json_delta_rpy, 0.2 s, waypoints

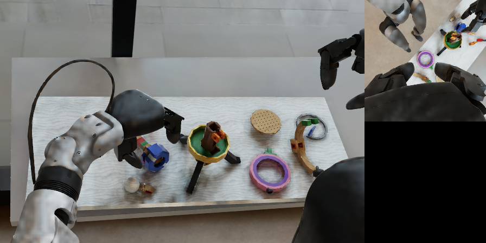R 301 -137 295, -22 41 -89, 74 67 12, 33, tips -21 78 124, -19 118 116, -53 60 56. L 322 116 112, -4 -33 -94, 53 -81 26, 59, tips 6 48 129, 6 117 134, 42 40 58. Camera -135 202 780, 61 -16 -78, -8 -99 14

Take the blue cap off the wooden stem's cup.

{"right": {"position": {"x": 0.1, "y": -0.1, "z": -0.2}, "grip": 0.40, "thumb": {"thumb_x": 0.1, "thumb_y": 0.4, "thumb_z": -0.1}, "index": {"index_x": 0.1, "index_y": -0.4, "index_z": -0.1}}, "left": {"position": {"x": -1.0, "y": 2.2, "z": -3.2}, "rotation": {"roll": 0.2, "pitch": 0.2, "yaw": 0.2}, "grip": 0.58, "thumb": {"thumb_x": 0.1, "thumb_y": -0.3, "thumb_z": 0.0}, "index": {"index_x": 0.1, "index_y": 0.2, "index_z": 0.0}}}
